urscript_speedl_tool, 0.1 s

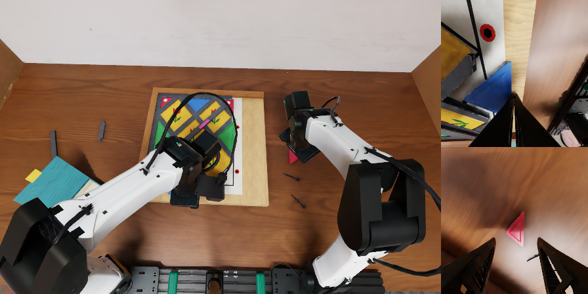R 261 688 329, 28 94 19, 56 0 -83, 64. L -80 660 167, -5 100 -3, -2 -4 -100, 0. Camera 751, 1 90 43, 100 -2 0

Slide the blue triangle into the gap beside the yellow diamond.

speedl(in_tool([0.000, 0.000, 0.000, 0.00, 0.00, 0.00]), a=5) # right
rq_move(74) # right
speedl(in_tool([0.003, -0.053, 0.000, 0.12, 0.10, 0.02]), a=5) # left
rq_move(255) # left
